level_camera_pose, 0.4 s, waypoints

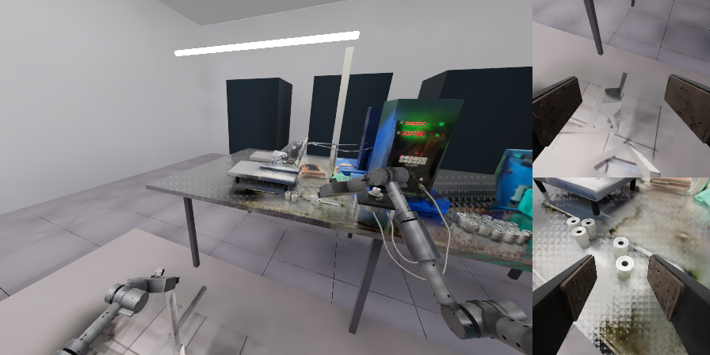R 278 349 745, -21 58 79, 97 0 26, 48. L -422 718 599, 3 68 73, 100 -4 0, 78. Base. Camera 445, 1 34 94, 100 -2 0
R570587436479558579597500526048 L394679400503568573600496500078 B500500500

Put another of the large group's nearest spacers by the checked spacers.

R571579432479557579597500526048
